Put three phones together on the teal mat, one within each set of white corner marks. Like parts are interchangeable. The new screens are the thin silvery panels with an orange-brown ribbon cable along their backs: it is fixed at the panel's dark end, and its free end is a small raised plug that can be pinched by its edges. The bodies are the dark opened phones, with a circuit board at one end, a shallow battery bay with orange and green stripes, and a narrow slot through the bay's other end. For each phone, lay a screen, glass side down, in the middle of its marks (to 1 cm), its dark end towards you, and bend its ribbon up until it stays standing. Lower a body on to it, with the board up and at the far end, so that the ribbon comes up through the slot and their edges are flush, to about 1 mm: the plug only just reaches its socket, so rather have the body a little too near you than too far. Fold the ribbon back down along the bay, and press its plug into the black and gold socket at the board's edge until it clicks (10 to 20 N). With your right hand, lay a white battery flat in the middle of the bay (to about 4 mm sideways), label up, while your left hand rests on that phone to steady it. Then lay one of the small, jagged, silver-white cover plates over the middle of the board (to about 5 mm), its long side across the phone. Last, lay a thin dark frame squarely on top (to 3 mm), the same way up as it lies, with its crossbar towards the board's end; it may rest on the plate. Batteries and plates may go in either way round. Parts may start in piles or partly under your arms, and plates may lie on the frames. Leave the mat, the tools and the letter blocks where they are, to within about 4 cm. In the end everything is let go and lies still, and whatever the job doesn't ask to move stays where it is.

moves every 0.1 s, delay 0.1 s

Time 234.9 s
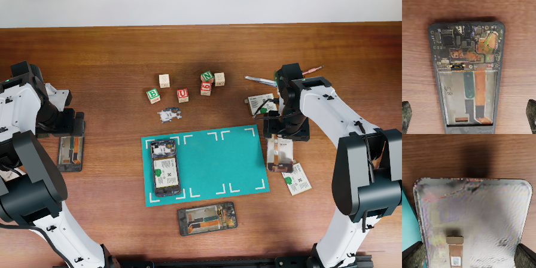C570 R561720331501600495600499491071 L414717331500600500600500506091

R457486500505498501490
R456487501505498501490
R468487505505499501490
R467486504505499501490
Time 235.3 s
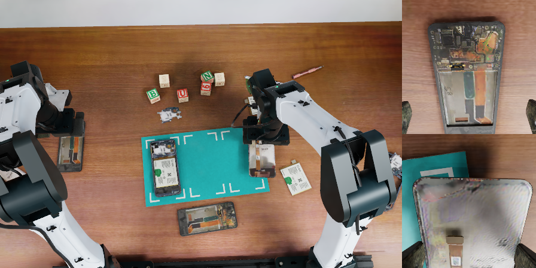C570 R548719327501600496600499497071 L414717331500600500600500506091

R463486502505498501490
R455487498505497501490
R453488497504496501490
R454488497504497501490
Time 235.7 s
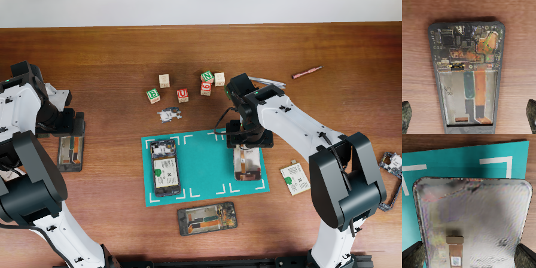C570 R536718325500600498600500502071 L414717331500600500600500506091

R455488498504497501490
R455488496503497501490
R459489497503498501490
R464489498503498501490
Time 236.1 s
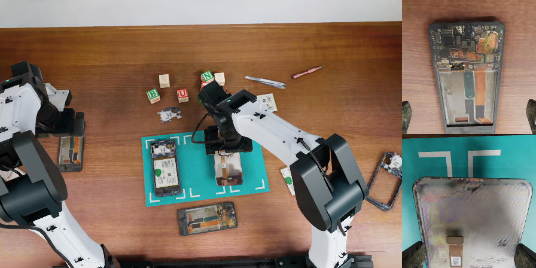C570 R523718321500600498600500508071 L414717331500600500600500506091

R469489499503499501490
R478489502504500501490
R482493504504500501490
R485496505503500501490
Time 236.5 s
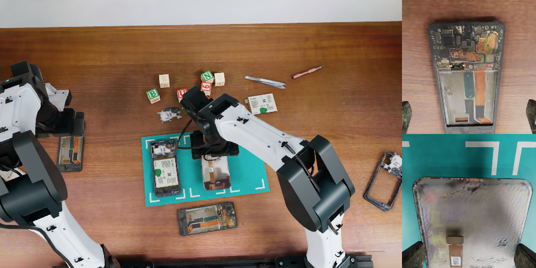C570 R515718319501600498599500510071 L414717331500600500600500506091

R485498504503500501490
R485497504503499501490
R484495505504499501490
R484495506504499502490
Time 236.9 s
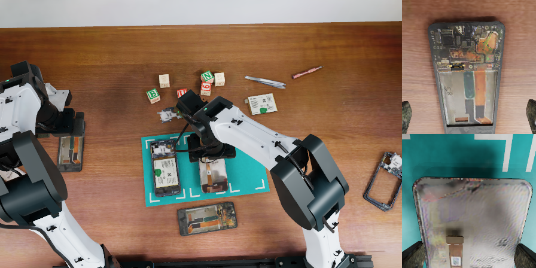C570 R514720318502600497599498510071 L414717331500600500600500506091

R484496507505499502490
R485495507505500502490
R488493507504500502490
R490491507504500501490
